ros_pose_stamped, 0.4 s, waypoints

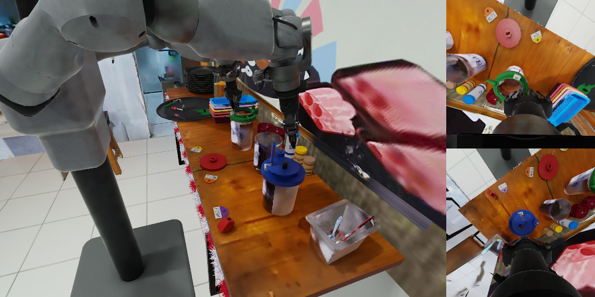R 627 -301 249, 26 -1 -96, 52 85 13, 0. L 618 180 179, 21 16 -96, -43 90 6, 19. Camera 266 -771 590, 25 81 -53, 96 -29 -1
right_pose: {position: {x: 0.6266, y: -0.3007, z: 0.2489}, orientation: {x: 0.276, y: 0.952, z: 0.032, w: 0.129}}
right_gripper: {position: 0.0000}
left_pose: {position: {x: 0.6184, y: 0.1796, z: 0.1794}, orientation: {x: -0.215, y: 0.967, z: 0.056, w: 0.123}}
left_gripper: {position: 0.0192}

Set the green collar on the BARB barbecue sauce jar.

right_pose: {position: {x: 0.6267, y: -0.3007, z: 0.2488}, orientation: {x: 0.276, y: 0.952, z: 0.032, w: 0.129}}
left_pose: {position: {x: 0.6178, y: 0.1789, z: 0.1713}, orientation: {x: -0.214, y: 0.968, z: 0.054, w: 0.122}}
left_gripper: {position: 0.0000}
